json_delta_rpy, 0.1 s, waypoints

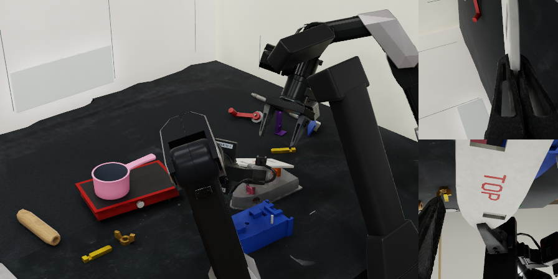R 304 -81 159, -10 59 -80, -100 -7 7, 86. L 311 61 143, 39 -83 -39, -16 36 -92, 5. Camera -491 881 843, 64 -60 -49, -68 -73 0

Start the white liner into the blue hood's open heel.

{"right": {"position": {"x": 0.0, "y": 0.1, "z": -2.4}, "rotation": {"roll": -1.0, "pitch": 3.5, "yaw": -3.9}, "grip": 0.93}, "left": {"position": {"x": 0.3, "y": 0.1, "z": 0.3}, "rotation": {"roll": -0.6, "pitch": -0.4, "yaw": -0.2}, "grip": 0.00}}
